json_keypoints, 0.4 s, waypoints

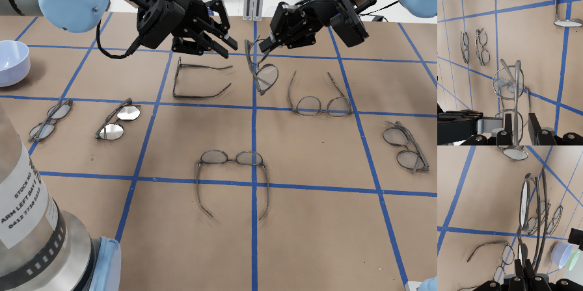R 523 -11 188, -2 74 -67, -38 61 69, 4. L 471 66 213, 14 -74 -66, -1 67 -74, 20. Camera -134 47 572, 69 4 -72, 6 -100 1
{"right": {"points": [525.0, -100.3, 267.6, 527.2, -18.3, 179.2, 518.2, -3.6, 195.9]}, "left": {"points": [453.4, 154.8, 292.0, 470.5, 79.7, 197.8, 470.8, 53.2, 227.4]}}

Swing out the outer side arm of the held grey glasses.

{"right": {"points": [529.7, -98.8, 270.0, 529.7, -17.9, 180.8, 525.7, -4.5, 195.3]}, "left": {"points": [455.0, 142.3, 280.4, 472.2, 67.4, 186.2, 472.5, 40.9, 215.6]}}
